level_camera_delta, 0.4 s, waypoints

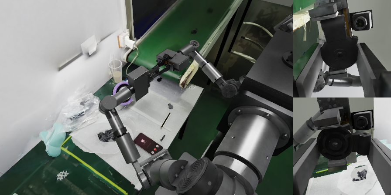R 48 616 672, -71 1 -70, -69 16 70, 40. L 43 611 657, 72 -1 70, 0 -100 -2, 27. Camera 969, 0 77 63, 100 1 0

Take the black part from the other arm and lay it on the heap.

R500500499500500498517 L500500500500500500473
